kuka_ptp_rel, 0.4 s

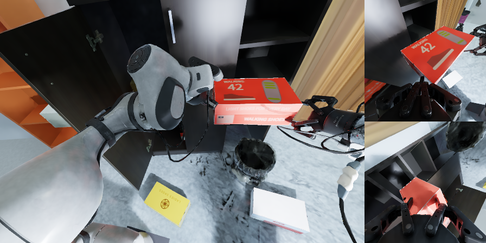R joints -16 -34 5 -146 82 131 32, 523 -253 794, 70 59 -39, -66 34 -67, 70. L joints 5 -32 -26 -131 -33 138 34, 496 41 830, 53 -38 -76, -61 -79 -3, 0. Camera 48 2 1218, 64 25 -73, 24 -96 -12

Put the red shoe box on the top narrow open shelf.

R: PTP_REL {A1 -1.86, A2 -0.79, A3 -0.51, A4 3.93, A5 -4.32, A6 -0.73, A7 5.50}
R: GRIP(70.0)
L: PTP_REL {A1 0.37, A2 0.65, A3 -1.69, A4 3.65, A5 0.60, A6 1.88, A7 -0.16}
L: GRIP(0.0)
